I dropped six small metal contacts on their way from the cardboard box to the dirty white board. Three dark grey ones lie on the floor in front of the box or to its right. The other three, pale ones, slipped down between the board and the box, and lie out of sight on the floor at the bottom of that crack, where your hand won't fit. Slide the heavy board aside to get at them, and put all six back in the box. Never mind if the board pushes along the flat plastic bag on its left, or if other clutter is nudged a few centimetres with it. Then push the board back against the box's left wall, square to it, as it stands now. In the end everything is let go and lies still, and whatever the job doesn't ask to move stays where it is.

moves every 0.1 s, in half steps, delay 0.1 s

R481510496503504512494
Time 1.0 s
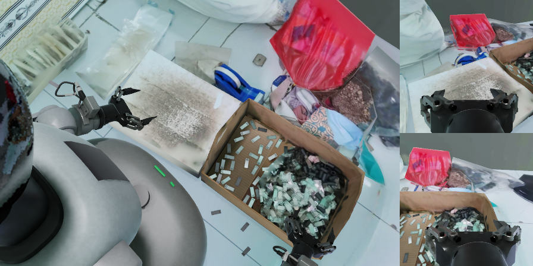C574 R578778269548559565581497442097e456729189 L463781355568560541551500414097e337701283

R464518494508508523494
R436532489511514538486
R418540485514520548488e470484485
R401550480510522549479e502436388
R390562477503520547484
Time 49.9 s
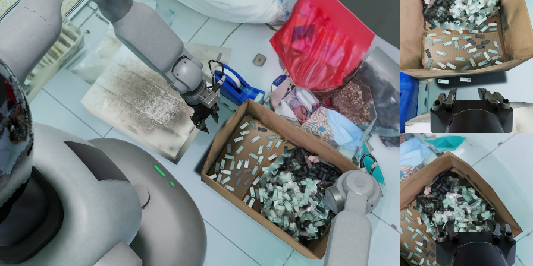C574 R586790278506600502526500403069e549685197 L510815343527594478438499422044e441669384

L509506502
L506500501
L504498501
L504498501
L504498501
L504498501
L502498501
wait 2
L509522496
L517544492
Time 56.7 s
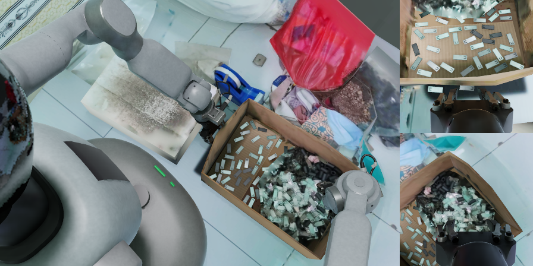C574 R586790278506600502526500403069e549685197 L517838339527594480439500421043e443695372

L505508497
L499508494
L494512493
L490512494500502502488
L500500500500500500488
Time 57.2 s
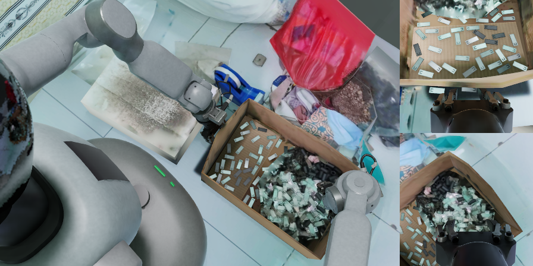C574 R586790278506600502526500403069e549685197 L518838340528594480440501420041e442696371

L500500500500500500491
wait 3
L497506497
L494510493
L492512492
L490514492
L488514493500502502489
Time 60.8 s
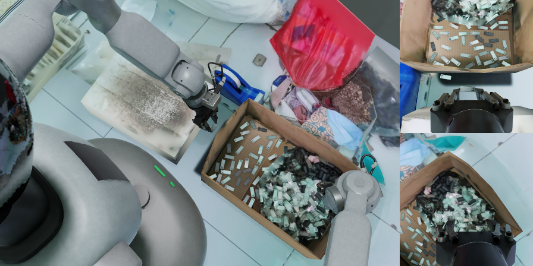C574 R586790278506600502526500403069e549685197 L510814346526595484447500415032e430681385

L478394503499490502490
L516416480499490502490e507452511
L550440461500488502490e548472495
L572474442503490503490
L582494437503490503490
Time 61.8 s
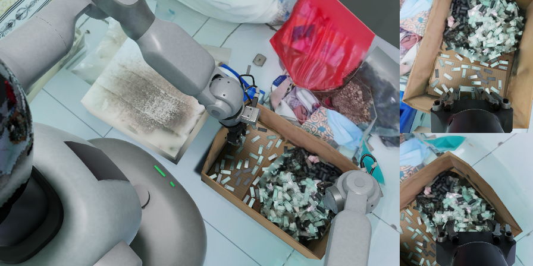C574 R586790278506600502526500403069e549685197 L534804329525596490468499405032e452679374

L521614501503488505490e548558433
L519610504503488505490e544554428
L521604509505490503490
L513584509505490503490
L509564510505492503490
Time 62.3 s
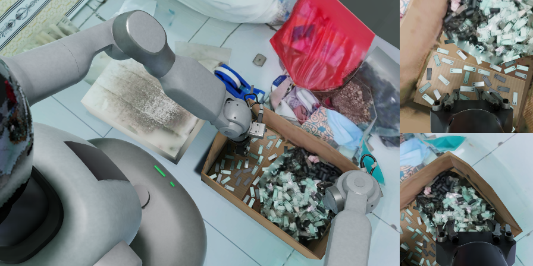C574 R586790278506600502526500403069e549685197 L539830327522597494476499403032e461693359

L508538508
L502526508
L499512504
L498506500
L498504499
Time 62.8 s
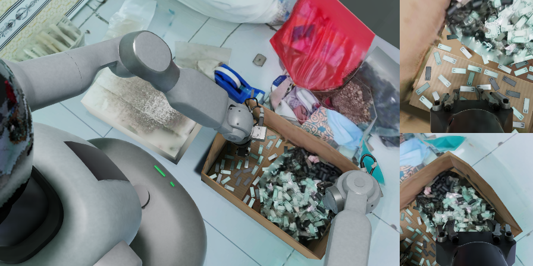C574 R586790278506600502526500403069e549685197 L541835328522597495479500402032e462698352

L496504499
L495504497
L495502497
L495502497
L495502497
L496504501
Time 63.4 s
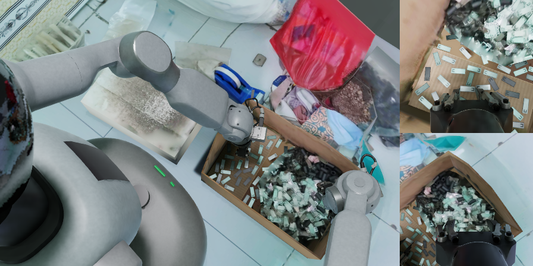C574 R586790278506600502526500403069e549685197 L541835328522597495478500402032e462698352

L496504501
L496504501
L496502499
L496502499
L498502499500500500514
L498502499500500500514
L496468499500504500511
L496436501500508498500
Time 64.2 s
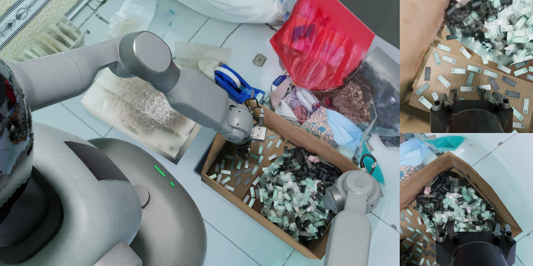C574 R586790278506600502526500403069e549685197 L540834328522597495478500403044e462694356

L504388499497514497500
L502362491497516497500
L501352494497518495500
L493358496495520495500
L466400537497522495500
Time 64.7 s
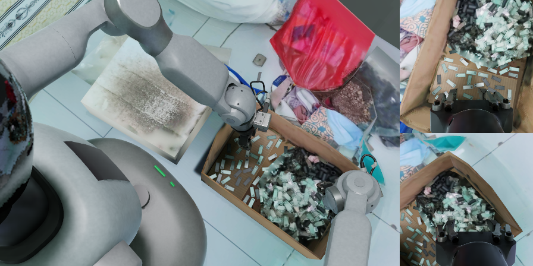C574 R586790278506600502526500403069e549685197 L540802330524597490465499406044e456676372

L447436572497522495500e453406561
L418480606498518499500e443420555
L417494618500518498500
L420520612500516498500
L433534596499516496500
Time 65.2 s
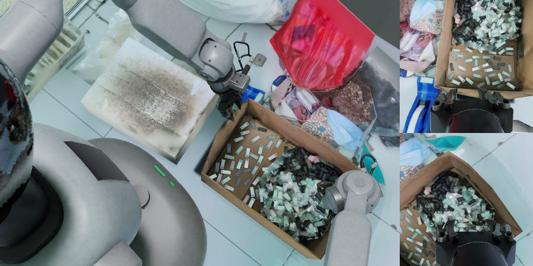C574 R586790278506600502526500403069e549685197 L526794351527595484450499413044e446660383

L463568550500516498500
L486596520500514498500
L500590490500512498500
L500568498502506500500
L506538499e504538489
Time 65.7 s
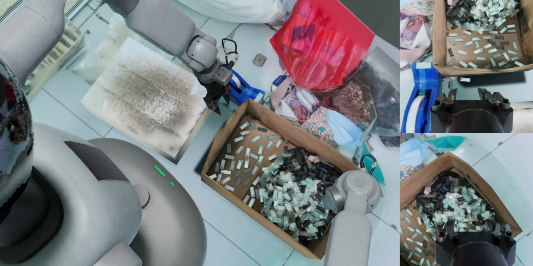C574 R586790278506600502526500403069e549685197 L520812358527594479439500420044e444669383

L502524500e498528492
L502510501
L502502501
hold
hold
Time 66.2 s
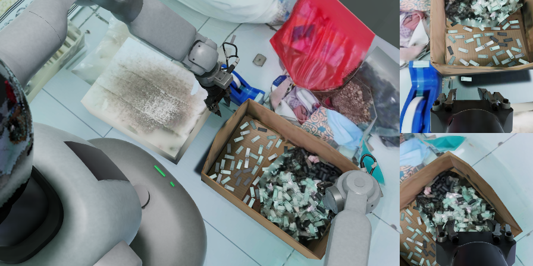C574 R586790278506600502526500403069e549685197 L521815359527594479439500421044e445673381

hold
hold
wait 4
L507524494
L514546489500502500500
L521576483
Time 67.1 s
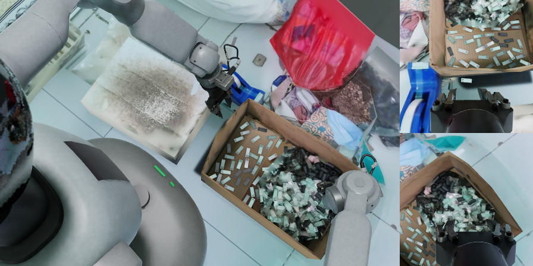C574 R586790278506600502526500403069e549685197 L522820356527594479438500421044e447678378

L530594487
L524582490e517586441
L520560499e507570451
L517534510
L512520505
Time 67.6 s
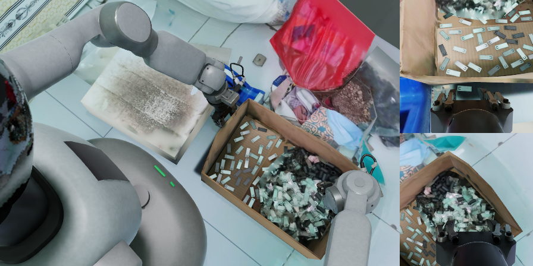C574 R586790278506600502526500403069e549685197 L527837352526594479438500421044e452693367

L504510507
L501508504
L499506502
L496506499
L494508499498502500487e487514499
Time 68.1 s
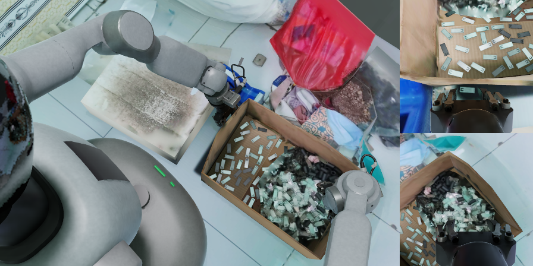C574 R586790278506600502526500403069e549685197 L528838353527594479438500421044e452696365

L491508498498502500487e485516499
L490508500500498500480
L488506501500498502487
L493496504500500502490
L495488505500500502490
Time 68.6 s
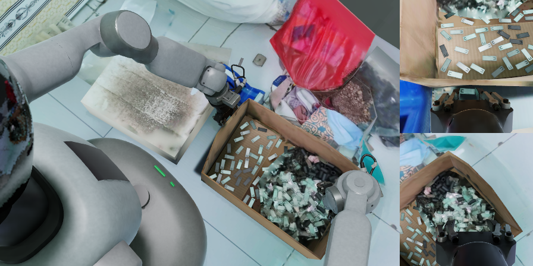C574 R586790278506600502526500403069e549685197 L528838352527594478438500422032e450697365

L496482507500500500490
L498482509
L498490507
L500496502e491504504
L501498504e492506502
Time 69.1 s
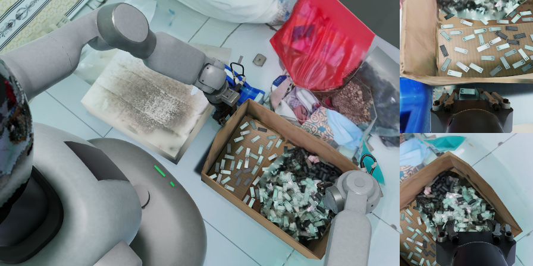C574 R586790278506600502526500403069e549685197 L527836353527594478438500422032e450695368

hold
L497500503
L497500503
L497500503
L497500503
L497500505
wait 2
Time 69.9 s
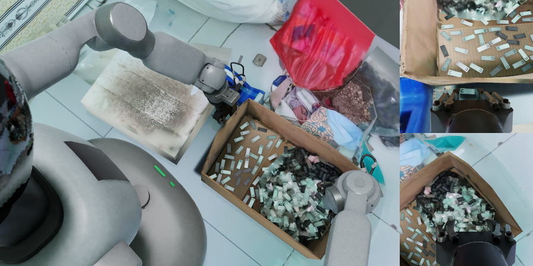C574 R586790278506600502526500403069e549685197 L527836353527594478438500422032e448694369

hold
L492470510
L483442516
L481408523
L474394512
L473386508
L475386506e436432552
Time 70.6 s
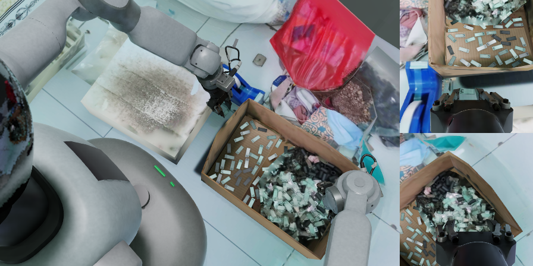C574 R586790278506600502526500403069e549685197 L522817359527594479439500421032e440681381

L492394492500496500490e447448537
L509400477498490499490
L543426447498476499490
L563456438500460498490
L576494412498456499490
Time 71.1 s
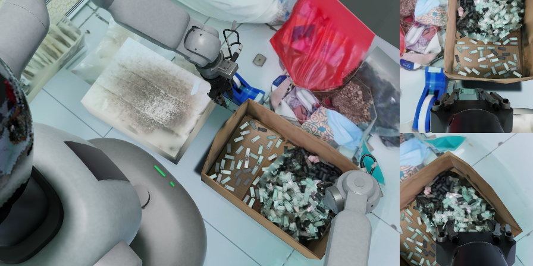C574 R586790278506600502526500403069e549685197 L525795357530594484452501413032e432672387

L575520410498456499490e561562455
L566556425498470500490e575554445
L557578445500486500490
L534606471500492502490
L524614480
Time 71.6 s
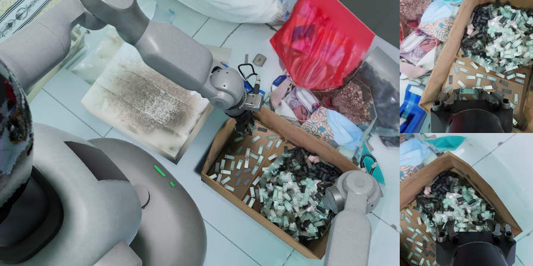C574 R586790278506600502526500403069e549685197 L543808336534594491476499403032e447687373

L516614490e549550431
L514612490e544552426
L510592498
L506572501
L508542506
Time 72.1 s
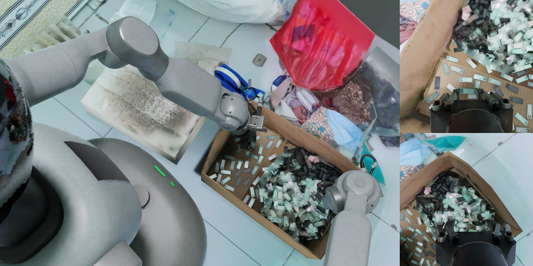C574 R586790278506600502526500403069e549685197 L546832332533594491477499403032e456699358

L505526505
L501512506
L499504502
hold
hold
